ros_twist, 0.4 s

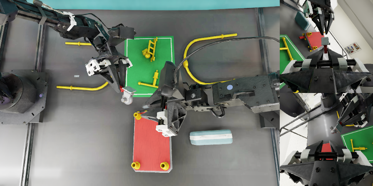R -59 12 152, -9 82 -56, 93 -14 -34, 22. L 10 88 135, -89 -45 -9, -36 57 74, 11. Camera -134 3 680, 23 5 -97, 2 -100 -4

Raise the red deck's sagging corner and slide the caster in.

right_twist: {linear: {x: -0.014, y: 0.004, z: -0.069}, angular: {x: -0.66, y: -0.09, z: -0.13}}
right_gripper: {position: 0.033}
left_twist: {linear: {x: 0.015, y: -0.040, z: -0.025}, angular: {x: -0.35, y: -0.41, z: -0.42}}
left_gripper: {position: 0.000}
